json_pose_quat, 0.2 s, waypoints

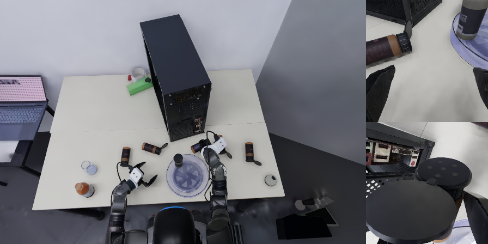R 404 -144 96, 69 8 -72, -61 -48 -63, 41. L 307 125 61, 65 -68 -34, -74 -68 -4, 84. Camera -9 -25 1117, 47 -2 -88, -6 -100 -1
{"right": {"position": [0.404, -0.144, 0.096], "rotation": [0.219, -0.806, 0.460, -0.300], "gripper": 0.041}, "left": {"position": [0.307, 0.125, 0.061], "rotation": [0.216, 0.745, -0.340, 0.532], "gripper": 0.084}}

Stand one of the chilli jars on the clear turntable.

{"right": {"position": [0.376, -0.161, 0.120], "rotation": [0.201, -0.797, 0.354, -0.447], "gripper": 0.000}}
